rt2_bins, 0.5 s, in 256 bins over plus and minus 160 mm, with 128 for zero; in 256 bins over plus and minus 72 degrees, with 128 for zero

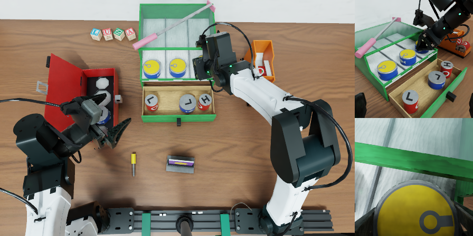R 505 -68 98, 62 19 -76, 29 -96 0, 60. L 280 185 235, 70 -68 -21, -70 -72 0, 94. Camera 72 39 785, 32 -2 -95, 0 -100 3

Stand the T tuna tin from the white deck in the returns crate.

0 108 126 180 154 136 120 205 128 128 128 128 128 128 1
